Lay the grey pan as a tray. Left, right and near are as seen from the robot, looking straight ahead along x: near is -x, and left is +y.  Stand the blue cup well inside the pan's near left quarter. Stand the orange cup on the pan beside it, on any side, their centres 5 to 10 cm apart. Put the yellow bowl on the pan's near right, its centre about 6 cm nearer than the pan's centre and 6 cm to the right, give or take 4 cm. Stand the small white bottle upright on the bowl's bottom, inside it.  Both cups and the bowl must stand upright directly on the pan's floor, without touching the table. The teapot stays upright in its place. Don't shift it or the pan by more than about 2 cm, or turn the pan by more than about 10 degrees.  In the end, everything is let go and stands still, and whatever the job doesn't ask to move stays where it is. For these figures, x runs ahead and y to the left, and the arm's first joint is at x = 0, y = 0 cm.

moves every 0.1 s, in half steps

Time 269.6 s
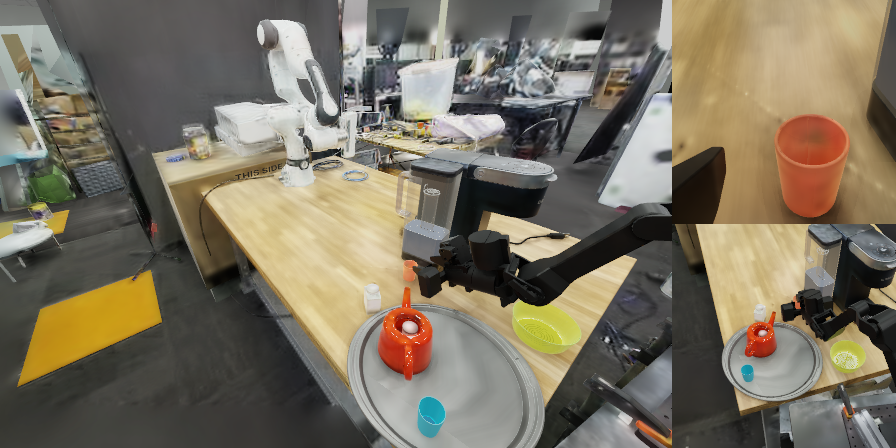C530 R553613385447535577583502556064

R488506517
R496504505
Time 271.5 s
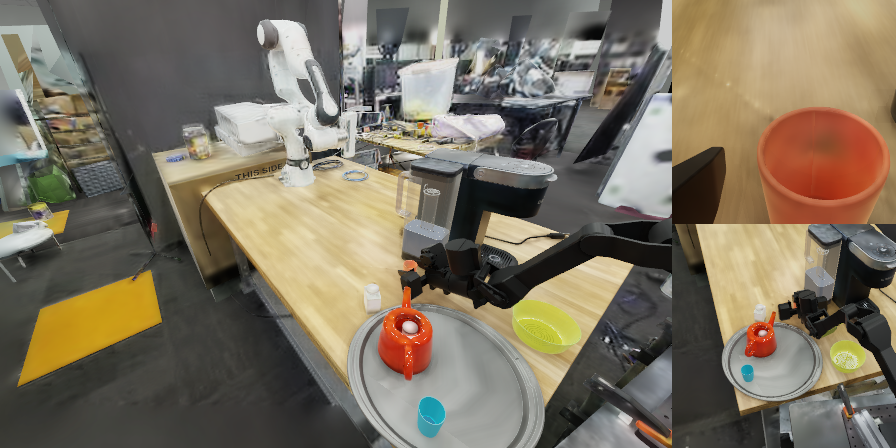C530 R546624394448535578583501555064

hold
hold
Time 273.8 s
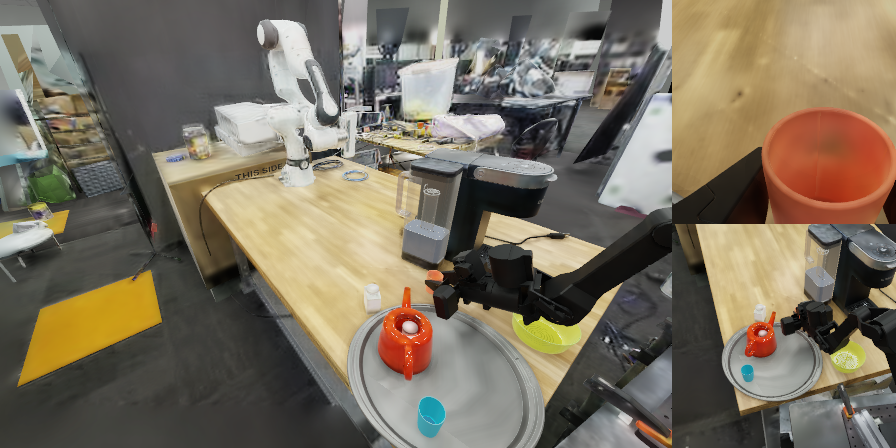C530 R555615368437535569574502567032

R492500355500466500490
R489502356500462500490
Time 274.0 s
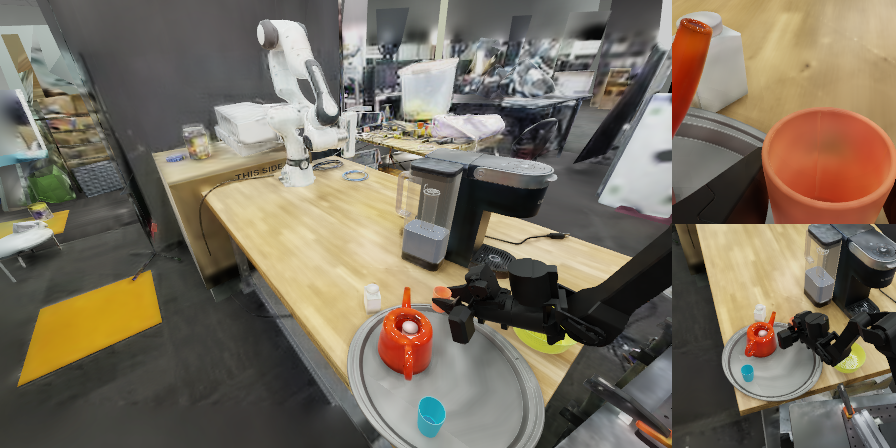C530 R554615358431536563568502573032

R489500356500462500490
R490500354502460501490
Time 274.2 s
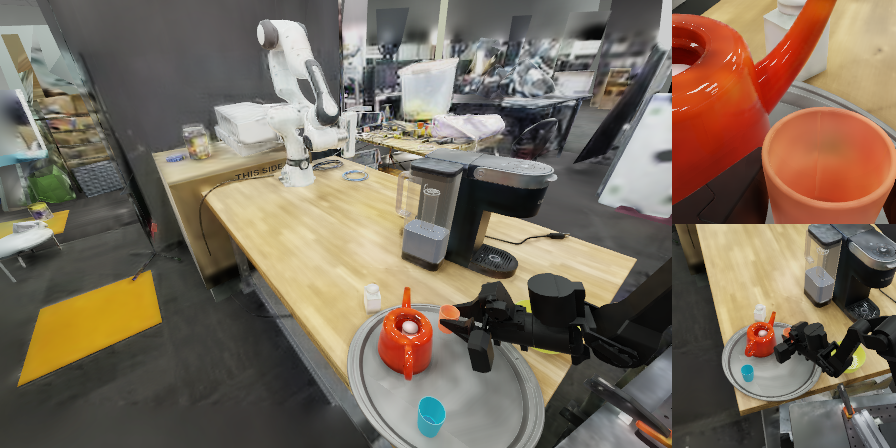C530 R553615340421536551555502584032

R490500354502460501490
R491500357500458500490
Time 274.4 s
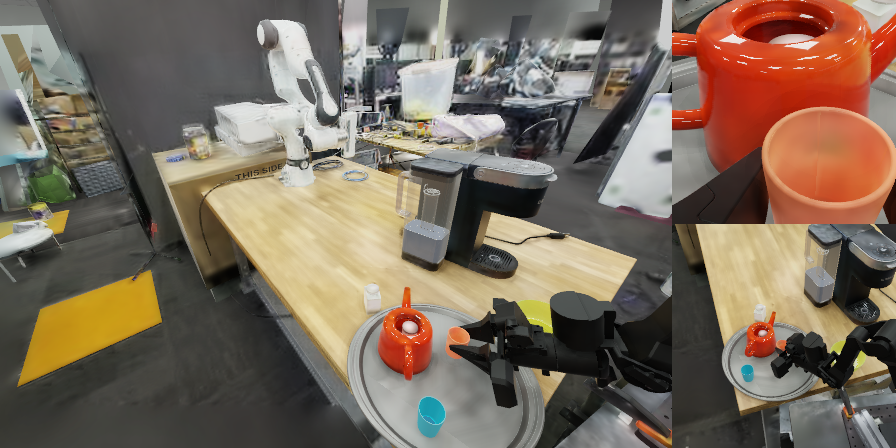C530 R552615325415535539543502590032

R491500357500458500490
R492514366500462500490
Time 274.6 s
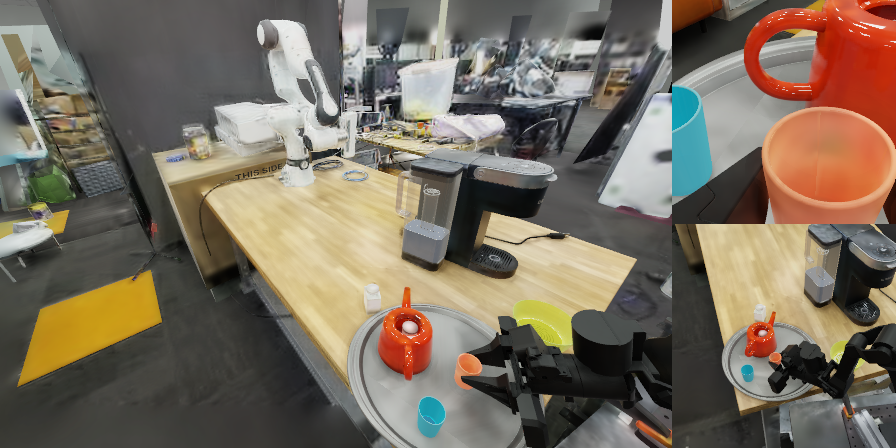C530 R551616311410536526529502596032

R491524376502464501490
R495538420500478500490
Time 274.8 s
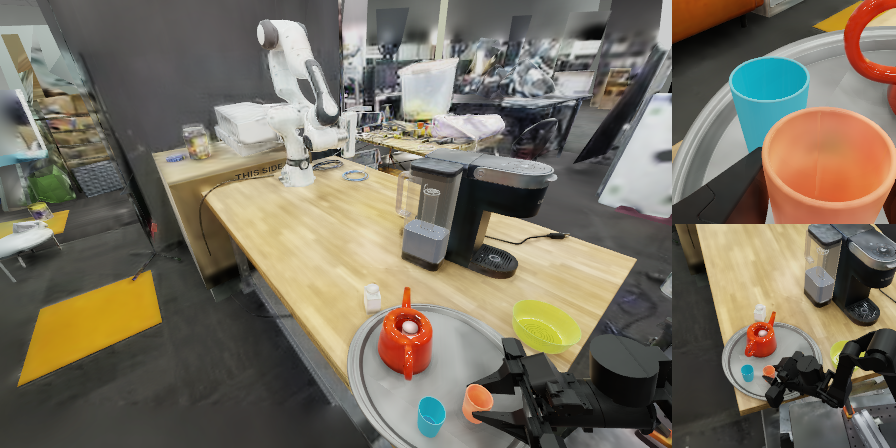C530 R551618302408535518521502598032

R498544459500488500490
R498534489
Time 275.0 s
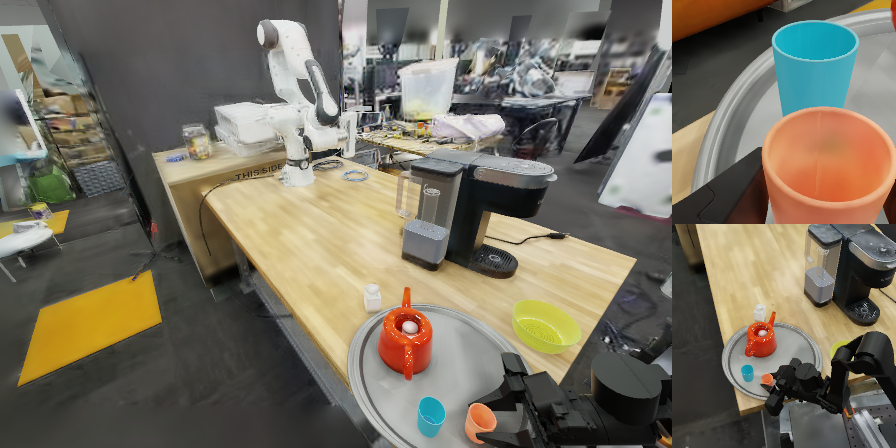C530 R551622297408536514515502599032

R497520497
R498508499
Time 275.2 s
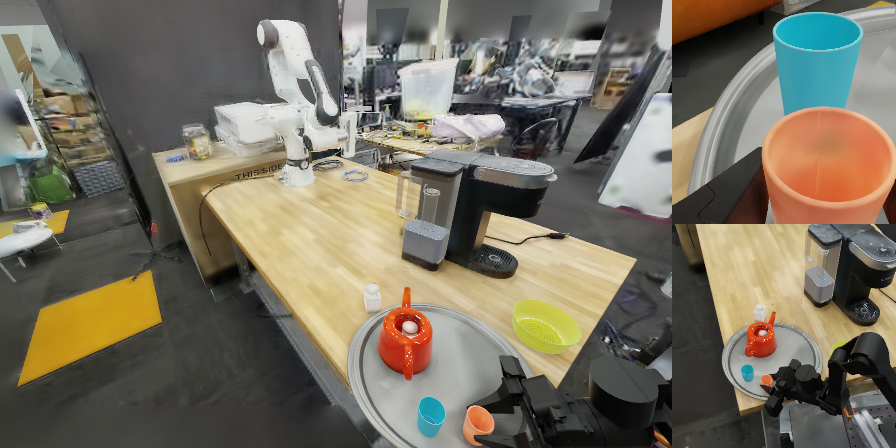C530 R550624297407535514515502599032

R501506498
R501502498500500500504
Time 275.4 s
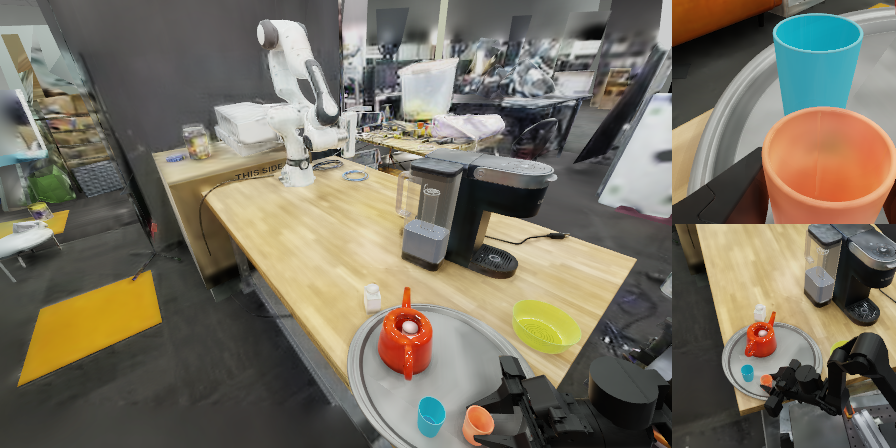C530 R550624297407534514515502599032

R500504500500500500490
R500504500501500498493
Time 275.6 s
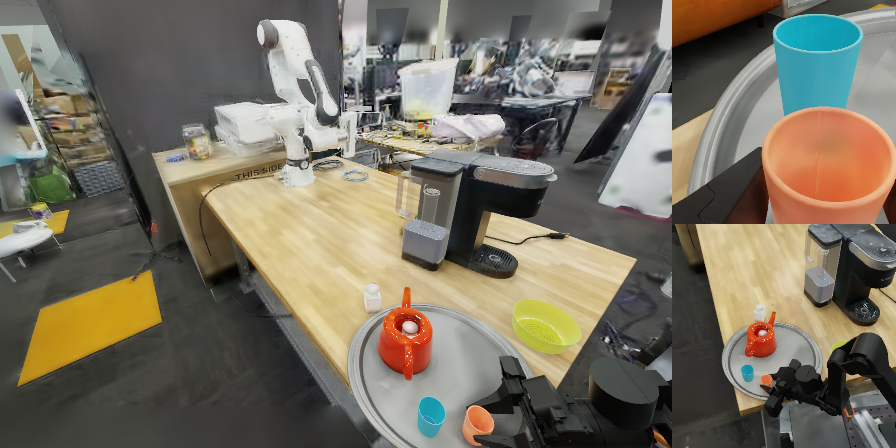C530 R550624297407534514515502599032

R503504499499500497493
R502504501499500497493
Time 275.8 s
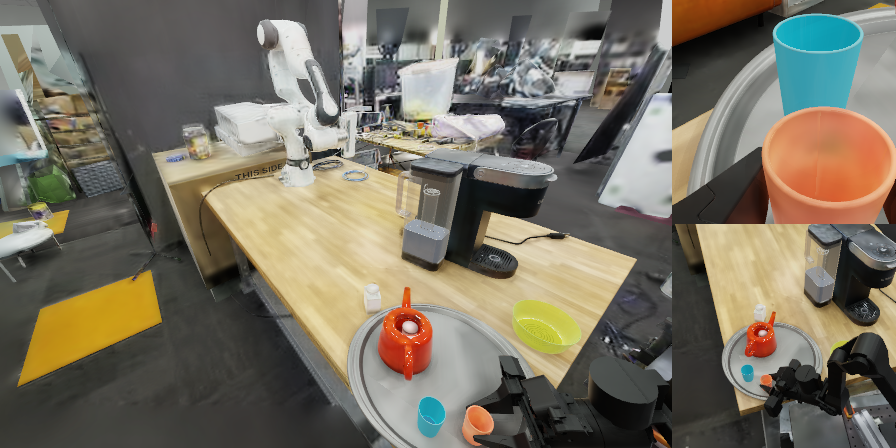C530 R550624297407534514515502599032

R503504499
R503504499
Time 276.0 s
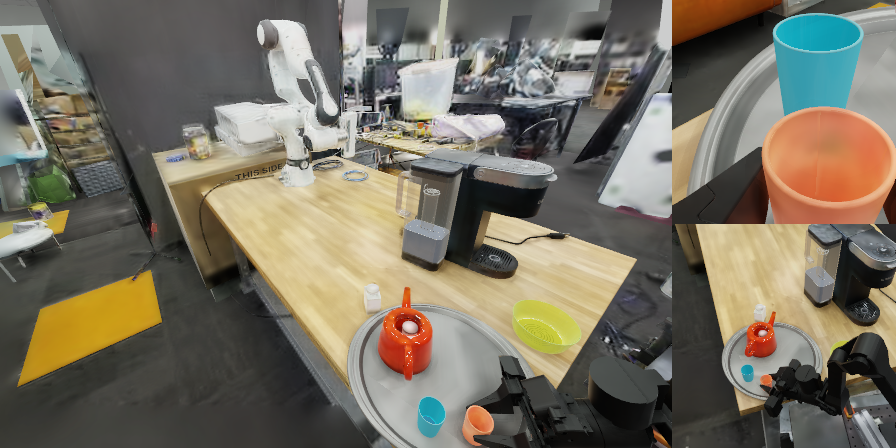C530 R550624297407534514515502599032

R501498498500500500522
R502494501500500500522
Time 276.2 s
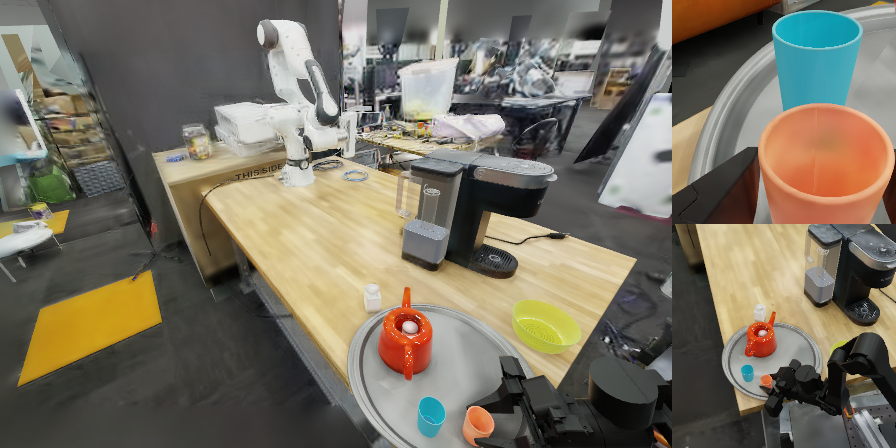C530 R551624297407535514515502599048

R501496498500500500514
R498494499
